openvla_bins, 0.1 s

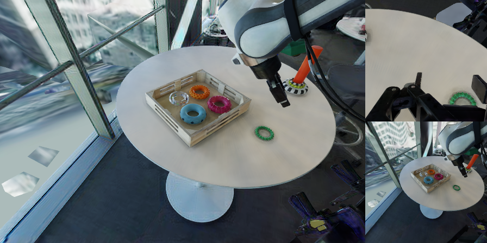R 329 -78 571, 65 63 44, -20 69 -69, 74. Camera 479, 1 -69 -73

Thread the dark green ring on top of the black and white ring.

122 138 130 128 129 128 215
